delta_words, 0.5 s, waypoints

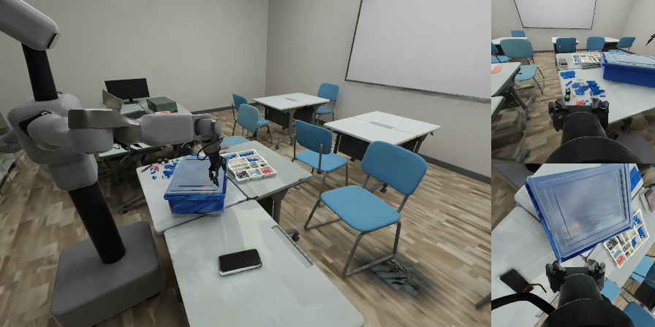R -114 553 853, 15 96 23, 30 -26 92, 88. L -707 614 1313, 79 58 20, 27 -4 -96, 88. Camera 754, 0 48 88, 100 0 0

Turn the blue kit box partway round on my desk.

R right 71 down 31 away 41 tipnear 13 ccw 20 tipright 7
